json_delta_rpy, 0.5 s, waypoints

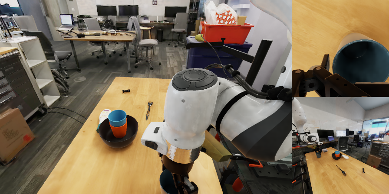R 408 229 65, 0 0 -100, -49 87 0, 88. Camera 458 451 507, 11 -84 -54, -99 -13 0

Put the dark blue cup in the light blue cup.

{"arm": {"position": {"x": -0.4, "y": -0.7, "z": 2.3}, "rotation": {"roll": 0.0, "pitch": -0.1, "yaw": 0.1}}}
